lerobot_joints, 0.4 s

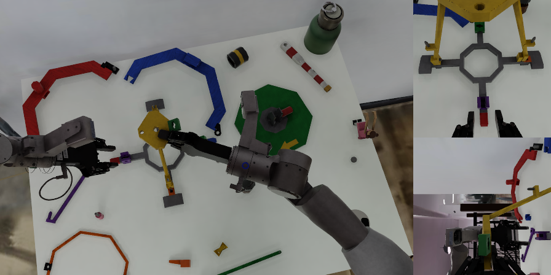R joints 5 22 -29 -101 110 27 -5, 432 61 163, 49 87 0, 0 0 -100, 10. L joints -50 55 62 -77 -26 4 -69, 446 190 56, 0 -70 -71, -100 0 0, 31. Camera 156 33 960, 31 -6 -95, -21 -98 0
{"right_j1.pos": 5.1, "right_j2.pos": 21.6, "right_j3.pos": -29.0, "right_j4.pos": -101.5, "right_j5.pos": 110.2, "right_j6.pos": 27.4, "right_j7.pos": -5.4, "right_grip.pos": 14, "left_j1.pos": -49.7, "left_j2.pos": 54.7, "left_j3.pos": 62.2, "left_j4.pos": -76.5, "left_j5.pos": -26.2, "left_j6.pos": 3.8, "left_j7.pos": -68.7, "left_grip.pos": 44}

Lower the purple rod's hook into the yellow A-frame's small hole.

{"right_j1.pos": 5.1, "right_j2.pos": 21.6, "right_j3.pos": -29.0, "right_j4.pos": -101.5, "right_j5.pos": 110.2, "right_j6.pos": 27.4, "right_j7.pos": -5.4, "right_grip.pos": 0, "left_j1.pos": -49.8, "left_j2.pos": 55.4, "left_j3.pos": 62.5, "left_j4.pos": -77.3, "left_j5.pos": -25.6, "left_j6.pos": 2.4, "left_j7.pos": -69.5, "left_grip.pos": 46}
